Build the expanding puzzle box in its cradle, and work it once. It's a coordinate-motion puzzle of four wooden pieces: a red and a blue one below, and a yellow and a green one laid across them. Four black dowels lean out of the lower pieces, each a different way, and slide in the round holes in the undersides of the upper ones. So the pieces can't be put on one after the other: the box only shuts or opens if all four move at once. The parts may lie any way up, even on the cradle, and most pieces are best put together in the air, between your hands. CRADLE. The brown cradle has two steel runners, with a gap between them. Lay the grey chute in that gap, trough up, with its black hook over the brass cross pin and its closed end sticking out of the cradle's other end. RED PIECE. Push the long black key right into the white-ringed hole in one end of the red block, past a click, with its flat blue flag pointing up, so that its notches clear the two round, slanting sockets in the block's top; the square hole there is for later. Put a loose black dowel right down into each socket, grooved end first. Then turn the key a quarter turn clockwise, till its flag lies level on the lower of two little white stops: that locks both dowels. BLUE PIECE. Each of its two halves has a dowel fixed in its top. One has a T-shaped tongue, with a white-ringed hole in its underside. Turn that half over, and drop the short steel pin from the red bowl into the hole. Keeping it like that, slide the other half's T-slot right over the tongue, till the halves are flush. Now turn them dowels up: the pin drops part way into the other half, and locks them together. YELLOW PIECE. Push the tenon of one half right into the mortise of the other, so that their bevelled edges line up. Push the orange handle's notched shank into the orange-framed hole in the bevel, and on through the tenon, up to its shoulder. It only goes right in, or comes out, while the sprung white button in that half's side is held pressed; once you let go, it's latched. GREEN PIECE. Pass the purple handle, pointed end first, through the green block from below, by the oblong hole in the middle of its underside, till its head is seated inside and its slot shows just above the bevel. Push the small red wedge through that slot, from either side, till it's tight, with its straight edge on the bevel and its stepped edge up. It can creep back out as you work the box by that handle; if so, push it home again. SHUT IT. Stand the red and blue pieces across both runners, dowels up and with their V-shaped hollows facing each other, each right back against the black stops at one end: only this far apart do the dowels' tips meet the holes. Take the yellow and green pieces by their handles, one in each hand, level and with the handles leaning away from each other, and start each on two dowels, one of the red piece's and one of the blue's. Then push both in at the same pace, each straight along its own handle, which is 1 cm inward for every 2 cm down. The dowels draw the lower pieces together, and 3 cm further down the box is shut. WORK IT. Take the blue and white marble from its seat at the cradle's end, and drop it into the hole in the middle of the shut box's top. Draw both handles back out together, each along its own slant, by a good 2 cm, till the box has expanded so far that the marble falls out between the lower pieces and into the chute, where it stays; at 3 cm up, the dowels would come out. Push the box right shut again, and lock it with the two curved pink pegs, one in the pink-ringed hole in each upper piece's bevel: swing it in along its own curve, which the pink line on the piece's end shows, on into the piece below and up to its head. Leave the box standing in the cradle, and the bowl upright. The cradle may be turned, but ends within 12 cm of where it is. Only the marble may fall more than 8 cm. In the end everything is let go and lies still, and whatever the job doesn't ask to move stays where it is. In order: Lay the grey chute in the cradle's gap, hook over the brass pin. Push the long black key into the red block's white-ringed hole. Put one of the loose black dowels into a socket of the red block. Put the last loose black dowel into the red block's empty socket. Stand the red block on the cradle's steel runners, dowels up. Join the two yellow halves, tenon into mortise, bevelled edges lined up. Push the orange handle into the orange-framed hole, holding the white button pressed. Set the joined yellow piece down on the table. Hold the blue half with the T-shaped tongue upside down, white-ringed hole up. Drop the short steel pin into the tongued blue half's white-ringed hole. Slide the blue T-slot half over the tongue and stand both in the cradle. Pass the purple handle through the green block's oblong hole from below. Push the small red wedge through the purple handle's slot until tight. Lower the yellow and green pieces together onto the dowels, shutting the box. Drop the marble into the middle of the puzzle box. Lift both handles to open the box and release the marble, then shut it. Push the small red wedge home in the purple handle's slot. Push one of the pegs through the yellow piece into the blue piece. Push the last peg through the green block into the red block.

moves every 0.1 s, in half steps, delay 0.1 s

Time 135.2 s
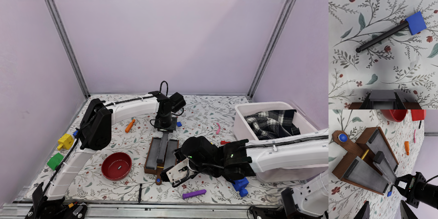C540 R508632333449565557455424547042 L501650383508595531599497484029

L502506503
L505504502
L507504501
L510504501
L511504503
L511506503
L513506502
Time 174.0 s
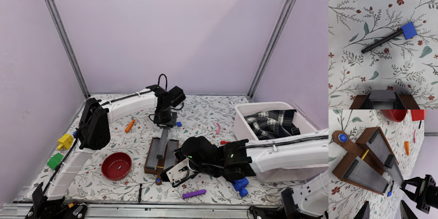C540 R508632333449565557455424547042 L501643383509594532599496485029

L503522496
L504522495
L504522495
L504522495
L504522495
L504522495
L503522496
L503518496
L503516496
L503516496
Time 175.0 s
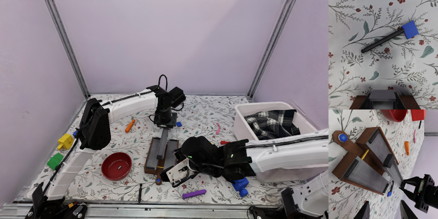C540 R508632333449565557455424547042 L501644383508594532599496485029

L503516496
L503516498
L503516498
L503516496
L503516496
L501516497
L503516496
L503516496
L503516496
L503516496
L503516496
L503516496
L503516496
L503516496
L503516496
L501514497
L503512496
L503512496
L501512497
L503512496
L503512496
L503512496
L503512496
L503512496
L503510496
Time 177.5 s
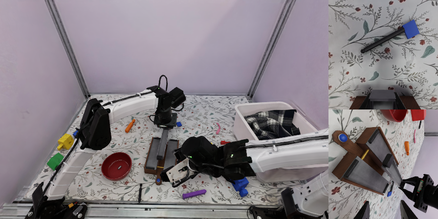C540 R508632333449565557455424547042 L501645383508595531599497485029

L503510498
L503510498
L503512498
L503514498
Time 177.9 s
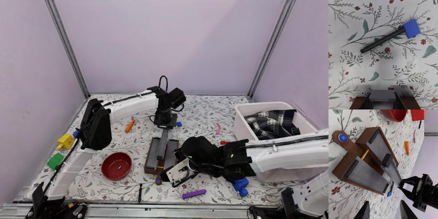C540 R508632333449565557455424547042 L500645383508595531599497485029

L503518498
L503520498
L503522498
L501524497
L500524496
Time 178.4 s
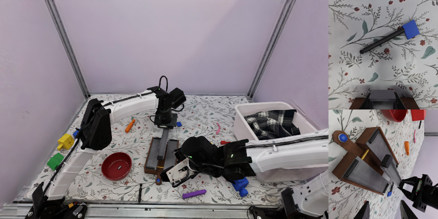C540 R508632333449565557455424547042 L501645383508595532599496485029

L500522496
L500518496
L500516496
L500516496
L500516496
L500516496
L500516496
L500516496
L500516496
L500516496
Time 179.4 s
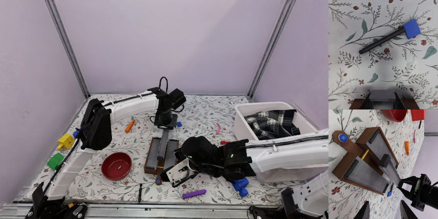C540 R508632333449565557455424547042 L501646383508595531599497485029

L501512497
L503506498
L503504498
L502504499
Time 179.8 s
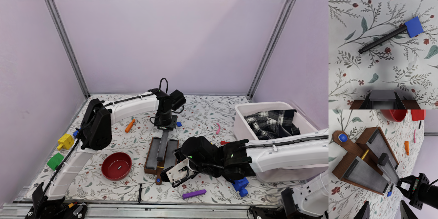C540 R508632333449565557455424547042 L501648383508595531599497485029

L502504499
L503504496
L503504496
L501504497
L501504497
L501504497
L501504497
L501504497
L501504497
L501504497
L501502497
L501502497
hold
L501502497
L503502496
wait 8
L500504500
L501506497
L501506497
L501506497
L502504499
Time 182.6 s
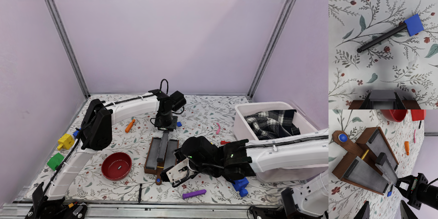C540 R508632333449565557455424547042 L501649383507595531599497484029

hold
hold
hold
hold
hold
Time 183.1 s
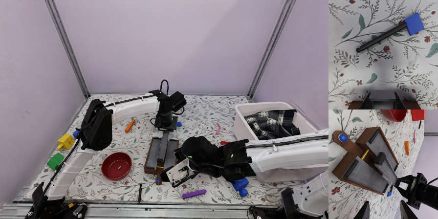C540 R508632333449565557455424547042 L501649382507595531599498484029

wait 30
L502498499
hold
L503500498
L504502500
L506504499
L507504501
L510506501
L511508503
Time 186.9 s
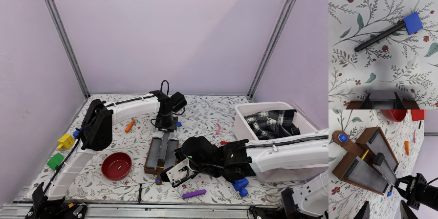C540 R508632333449565557455424547042 L502649382508595531599497484029

L511508503
L509510504
L504510507
L500510512500498500490
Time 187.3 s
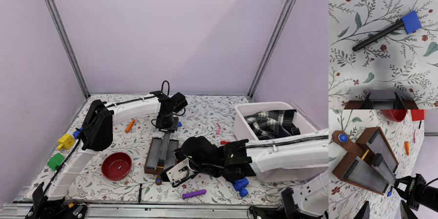C540 R508632333449565557455424547042 L502650382508595531599497484029

L497510511
L495510512
L492510511
L491510509
L489512509
L487506510
L486502512
L484502513
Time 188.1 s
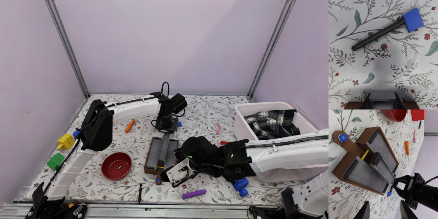C540 R508632333449565557455424547042 L502651381508595530599497484029

L500500500
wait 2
L496500505
L494500506499498498490
L491500509500498496490
L492502507498498488490
L496504505496498481490
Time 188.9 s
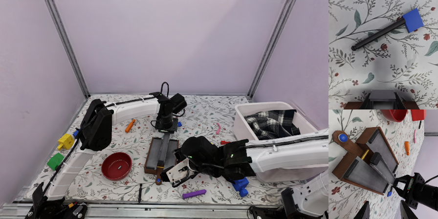C540 R508632333449565557455424547042 L502651381509595531599496484029

L496504505495498475490
L496506505494498473490
L496506505495498475490
L496506505496498477490
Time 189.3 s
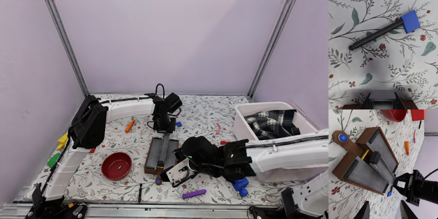C540 R508632333449565557455424547042 L501651381519594529598485486029

L498506505497498483490
L496506505499498489490
L496506505499500494490
L494508506
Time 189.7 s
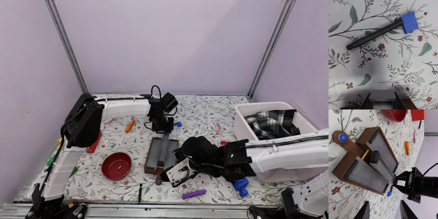C540 R508632333449565557455424547042 L501652381525593528597478487029

L492508507
L491508505
L490510506
L490510506
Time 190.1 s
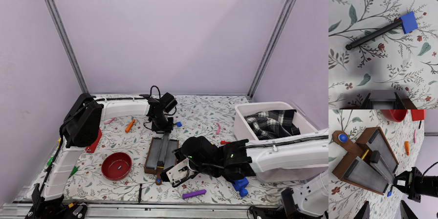C540 R508632333449565557455424547042 L501652381527592528596476487029

L493512504500500504490
L494512501501502506490
L495512503500502509490
L495514503500502509490
L491512505500500509490
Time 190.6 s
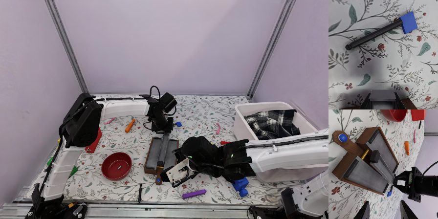C540 R508632333449565557455424547042 L501652381527592528596476487029

L495512507501500506490
L495510507501500506490
L495510507501500506490
L495510507501500506490
L495510507501500506490
L495510507501500506490
L494510506501500506490
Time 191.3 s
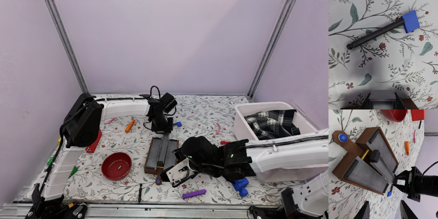C540 R508632333449565557455424547042 L501652381526593527596477487029

L496508505
L496508505
L496508505
L496508505
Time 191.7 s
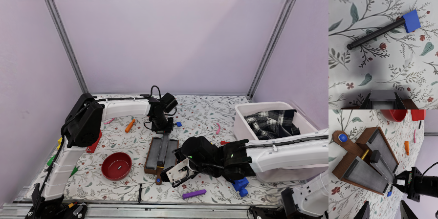C540 R508632333449565557455424547042 L501652381525593527597478487029

L496508505
L496508505
L496508505
L496508505
L499508503
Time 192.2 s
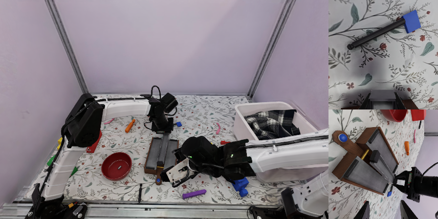C540 R508632333449565557455424547042 L501652381525593528597478487029

L499508503
L498508501
L499508503
L499508503
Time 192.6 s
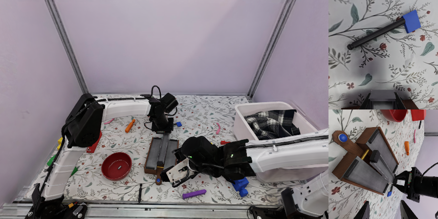C540 R508632333449565557455424547042 L501652381524593528597479487029

L494508506
L491506509
L491506509
L490506510501500502490
L488506511
L487506514
L487506514504498503490
L485508515
L489508513503498505490
L491510512503500505490
L492512514504500507490
L492514514505500509490
L492516514504498511490
L493516516504498511490
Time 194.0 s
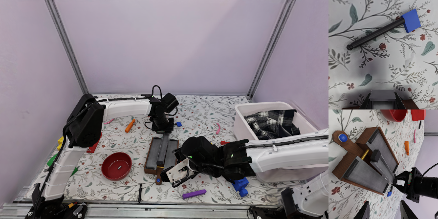C540 R508632333449565557455424547042 L501652381523593527597480486029

L493518516504498511490
L494518517507498512490
L494518517507498512490
L494520517508498514490
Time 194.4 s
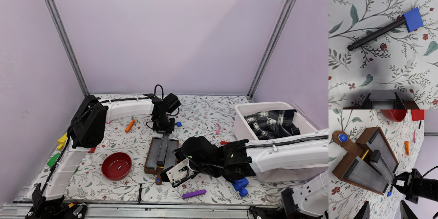C540 R508632333449565557455424547042 L501653381519594528598485485029

L495520516507498512490
L495520516506498510490
L495518516504498507490
L496516514505498504490
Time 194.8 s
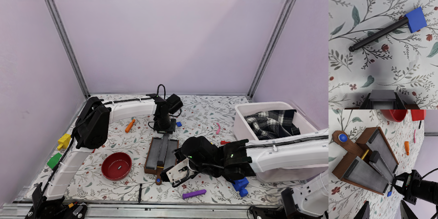C540 R508632333449565557455424547042 L501653382514595529598490485029

L496514514
L496514514
L496514514
L495514512
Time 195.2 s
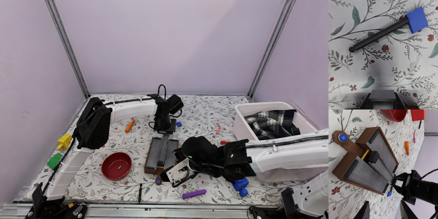C540 R508632333449565557455424547042 L501654382513595529598491485029

L495512512
L495512512
L496514514
L496514514
L496518514505498504490
L496520514504500507490
L497522515505500509490
L499526514505500509490
L499524514504500507490
L499522510504500507490
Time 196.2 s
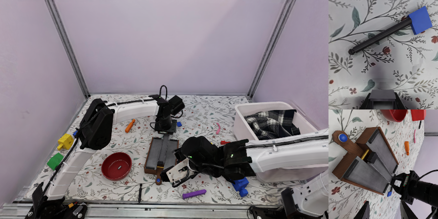C540 R508632333449565557455424547042 L501656383509595530599495485029

L498506505
L500492504
L498494505
L501496506
